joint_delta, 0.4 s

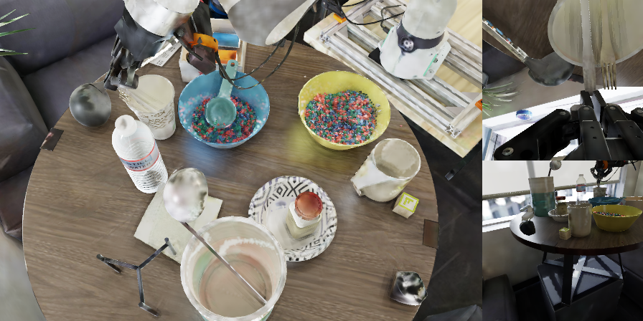R joints 6 20 -21 -92 -13 144 33, 762 -201 151, 46 -34 -82, 59 81 -1, 8. Camera 892 263 679, -32 -34 -89, -73 68 0

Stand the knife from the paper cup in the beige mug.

R493510497584507468486492
